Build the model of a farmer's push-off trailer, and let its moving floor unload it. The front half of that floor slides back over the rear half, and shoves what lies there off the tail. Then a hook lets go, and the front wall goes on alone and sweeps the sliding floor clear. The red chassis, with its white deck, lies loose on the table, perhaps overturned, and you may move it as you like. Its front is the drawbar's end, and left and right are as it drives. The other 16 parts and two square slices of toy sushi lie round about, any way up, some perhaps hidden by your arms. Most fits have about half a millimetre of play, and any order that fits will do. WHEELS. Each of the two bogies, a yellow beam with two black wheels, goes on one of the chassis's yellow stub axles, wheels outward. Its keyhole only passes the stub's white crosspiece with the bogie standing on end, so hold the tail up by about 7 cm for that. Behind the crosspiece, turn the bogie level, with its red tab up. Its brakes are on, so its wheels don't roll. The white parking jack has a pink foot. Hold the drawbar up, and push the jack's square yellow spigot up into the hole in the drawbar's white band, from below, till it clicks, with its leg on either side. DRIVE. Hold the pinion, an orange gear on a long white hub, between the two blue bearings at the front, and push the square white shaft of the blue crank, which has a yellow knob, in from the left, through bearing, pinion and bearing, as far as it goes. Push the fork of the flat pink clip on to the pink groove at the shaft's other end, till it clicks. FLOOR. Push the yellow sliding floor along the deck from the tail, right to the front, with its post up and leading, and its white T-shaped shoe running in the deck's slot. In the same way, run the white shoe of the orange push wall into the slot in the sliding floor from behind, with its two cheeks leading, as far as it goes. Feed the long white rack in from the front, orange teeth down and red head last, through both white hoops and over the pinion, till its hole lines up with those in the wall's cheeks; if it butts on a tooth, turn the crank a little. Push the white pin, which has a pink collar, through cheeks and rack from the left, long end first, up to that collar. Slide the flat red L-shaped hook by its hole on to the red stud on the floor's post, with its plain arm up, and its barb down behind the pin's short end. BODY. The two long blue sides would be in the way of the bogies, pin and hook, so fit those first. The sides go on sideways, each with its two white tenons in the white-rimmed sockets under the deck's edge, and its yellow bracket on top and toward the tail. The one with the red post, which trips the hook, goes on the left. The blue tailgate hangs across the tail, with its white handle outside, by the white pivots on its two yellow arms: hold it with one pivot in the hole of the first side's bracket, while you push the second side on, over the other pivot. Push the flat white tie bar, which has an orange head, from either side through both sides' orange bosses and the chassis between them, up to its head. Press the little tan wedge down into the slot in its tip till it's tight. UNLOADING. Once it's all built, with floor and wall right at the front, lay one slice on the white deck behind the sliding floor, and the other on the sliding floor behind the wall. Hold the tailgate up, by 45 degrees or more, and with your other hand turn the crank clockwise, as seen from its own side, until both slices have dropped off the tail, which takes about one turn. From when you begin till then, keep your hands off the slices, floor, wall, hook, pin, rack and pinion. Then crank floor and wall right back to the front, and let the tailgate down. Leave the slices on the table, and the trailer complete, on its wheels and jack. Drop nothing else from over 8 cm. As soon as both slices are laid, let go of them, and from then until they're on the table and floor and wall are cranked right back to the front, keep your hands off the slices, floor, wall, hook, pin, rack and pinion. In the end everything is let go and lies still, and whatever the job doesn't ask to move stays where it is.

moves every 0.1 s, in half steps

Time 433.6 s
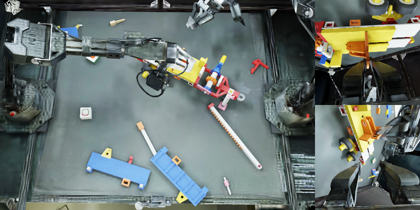C569 R527709399440559447456420460037 L518716378525587543413501549005

L509498495
L510498494
L510498494
L508500493
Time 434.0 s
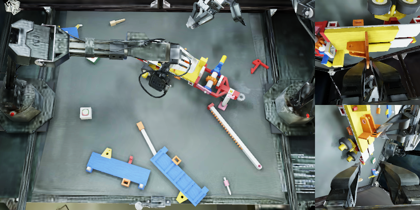C569 R527709399440559447456420460037 L520716377524587543413500548005

L508498493
L506496494
L505500492
L505498492
L505498492
L505500492
L504498495
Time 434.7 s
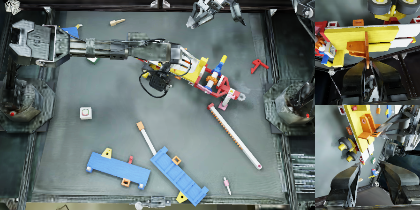C569 R527709399440559447456420460037 L520716377524587543413500548005

L505498492
L502500496
L502498496
L501496497
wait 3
L499498498502500499514
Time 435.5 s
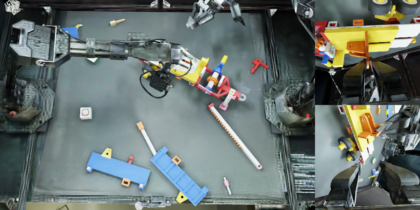C569 R527709399440559447456420460037 L520716377525587543413501549006

L499500498500500500510
L499500498501500502507
L495500508
L494500510
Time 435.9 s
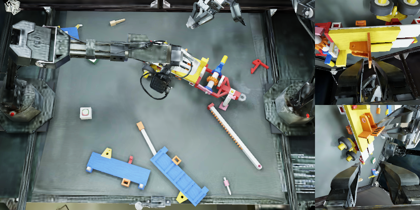C569 R527709399440559447456420460037 L521716376525587543413501549015

L496500509
L496502509
L497502507
L499502505
L500502504
L499502505
L500500504
L498502504
L499502505
L499502505
L498502504
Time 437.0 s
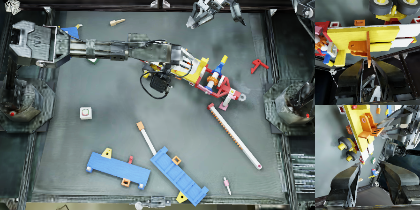C569 R527709399440559447456420460037 L521716376525587543413501549015

hold
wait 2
L497490495
L495484487
L491466482
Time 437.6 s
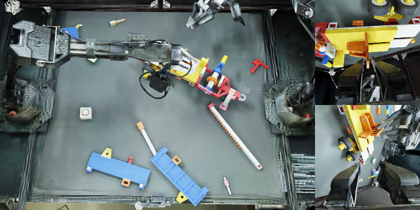C569 R527709399440559447456420460037 L520716377523587543412499548015

L490452471
R497496490504494500495 L477444465492492491500
R495490480509490499495 L463444462484480484500
R493484460514484501500 L451454464478470483500
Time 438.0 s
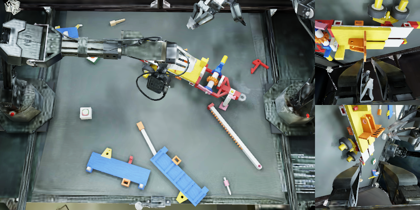C569 R527708398442561447457421457033 L516709373524588541409506541015

R488478444519478500500 L443470467475466485500
R489482427522472498500 L443476467475466485500
R492484421527468498500 L443476467474466483500
R495488414530464499500 L444478468473466486500
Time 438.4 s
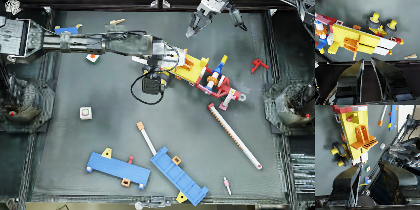C569 R525704386451569447465428440033 L507705368524591533403518518015

R498490410530462499500 L444478468473466486500
R501496439520474498500 L461486477482478490500
R504498440520474498500 L460486480482476490500
R509500434522468498500 L453488477478470487500
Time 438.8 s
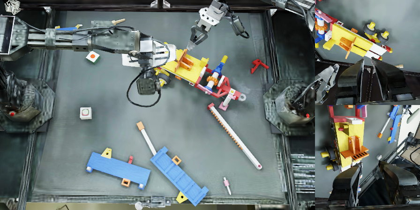C569 R525703375461576449476438426033 L500703365525593526403526499015

R512500423528462500500 L445482474475464485500
R514502417528460500500 L443482476473464486500
R518504421528460500500 L443484476473464486500
R520506425528458500500 L443484476472464484500
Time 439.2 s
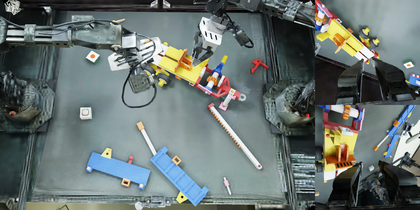C569 R528702361472584454495451413033 L491699361528594518409532474015

R523508430528458500500 L444484473472464484500
R526512434527460498500 L443486476473464486500
R528516437525460499500 L443488476473464486500
R528516441526458501500 L445488474473462486500
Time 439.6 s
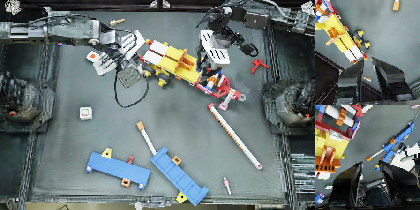C569 R532703349482591462516465408033 L482695357534593511421534449015

R529518448526458501500 L445490474471462487500
R530518449526456501500 L445490474471464487500
R531520451525456499500 L445490474473464486500
R532522455525456499500 L446490476473464486500
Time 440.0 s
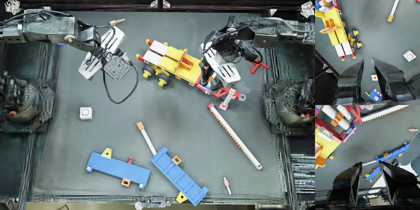C569 R537705340489596473539479411033 L473692353541591505439531428015

R532524460525456499500 L447494473472464489500
R531524463526458501500 L447494473472464489500
R532526464525456499500 L448494475472464489500
R532526467525454499500 L450494474473464486500
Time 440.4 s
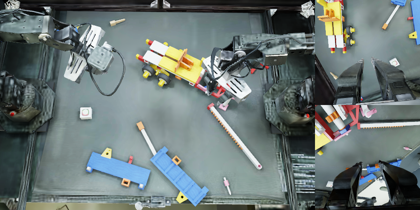C569 R543708333494599484560491421033 L463688350548588501460523411015

R530530473525456499500 L449496472473464486500
R530528473525456499500 L450496471472466489500
R528530476525454499500 L449498470472468489500
R527530479525454499500 L450500471473468490500
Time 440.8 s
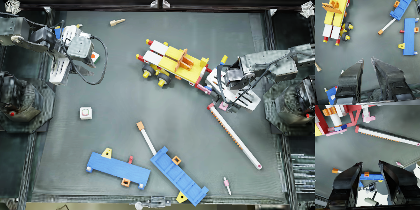C569 R549711329496600496578501438033 L454685346556583500484511402015

R526530482525454499500 L453500472475470489500
R526530482525454499500 L457502475476470491500
R526530485525454499500 L473506481486482497500
R524530486525454499500 L489514490495494503500
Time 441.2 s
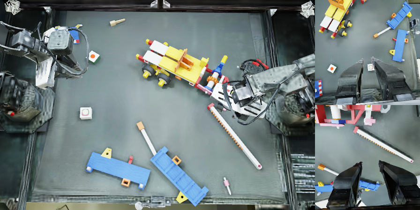C569 R553715325495600508591508460033 L448682343562578500500499400015

R523532488526452496500 L500518496
R521530488527452498500 L501518497
R519530489527452498500 L501518497
R521530488524454497500 L502518496
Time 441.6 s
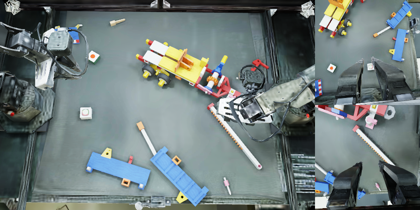C569 R557719323492598519598511486033 L447683343562579499500499400015

R518530491526452496500 L502516496
R518530494527452498500 L502510496
R518532494527452498500 L503504498
R518530494527452498500
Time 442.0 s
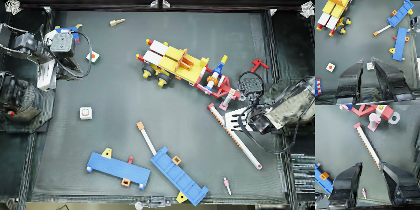C569 R561723321486595529599511513033 L448684343560580499500499400015

R515532494527452495500
R515532494527452495500
R514534496527454495500
R515536498528454497500
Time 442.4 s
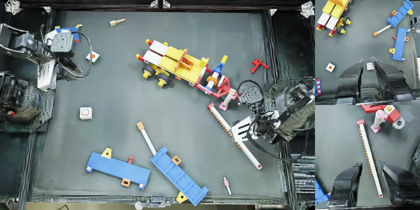C569 R564727320478591536592507538033 L448684343560580499500499400015

R510540501526460496500
R507540503523466496500
R504538507519472496500
R503526505514482496500
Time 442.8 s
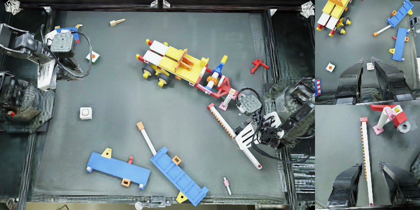C569 R565732320473587541585501553033 L448684343560580499500499400015

R500524504510488497500
R499522505508492498500
R497524507506492499500
R498524508506494499500
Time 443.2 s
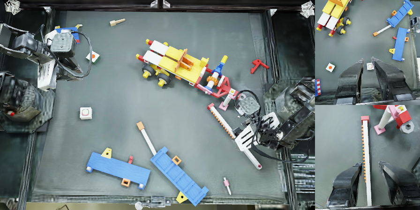C569 R565734320472587541583501555033 L448684343560580499500499400015

R496524509506496499500
R497524511505496497500
R498520508507496496500
R499514510506498499500
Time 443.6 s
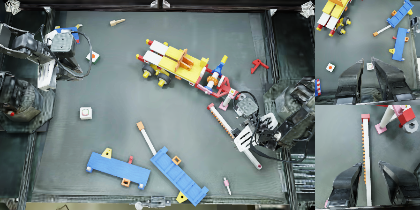C569 R565737320472587540583501556033 L448684343560580499500499400015

R500510507506498499500
R501508509506496499500
R500508507505496497500
R500508507505496497500
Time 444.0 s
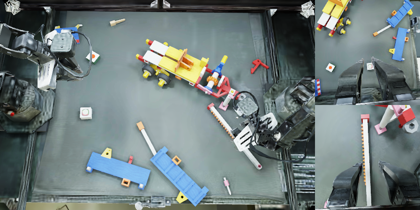C569 R565737321472587541583500556033 L448684343560580499500499400015

R500506504505496497500
R500504504
R500502504
hold
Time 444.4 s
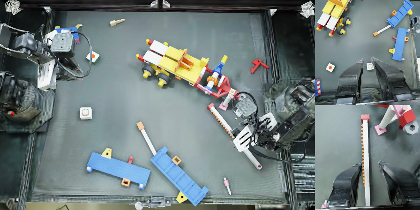C569 R565738321473586542582498557033 L448684343560580499500499400015

hold
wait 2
R497506499
R496510500
R493512500
